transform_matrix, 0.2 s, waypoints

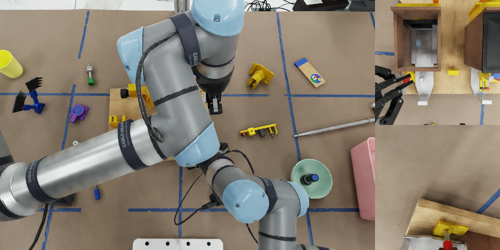R 380 -60 79, 57 25 -78, -40 92 0, 13. L 462 -87 224, 0 -7 -100, 100 6 0, 41. Camera 187 -18 796, 35 -1 -94, 0 -100 1
right matrix: -0.719 -0.403 0.567 0.380 -0.315 0.915 0.251 -0.060 -0.620 0.002 -0.785 0.079; gripper: 0.013
left matrix: -0.061 0.998 0.003 0.462 0.996 0.061 -0.070 -0.087 -0.070 -0.001 -0.998 0.224; gripper: 0.041

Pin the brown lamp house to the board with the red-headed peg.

right matrix: -0.716 -0.401 0.571 0.380 -0.313 0.916 0.250 -0.060 -0.624 0.000 -0.782 0.073; gripper: 0.000
left matrix: -0.061 0.998 0.003 0.461 0.996 0.061 -0.069 -0.086 -0.069 -0.001 -0.998 0.224; gripper: 0.040
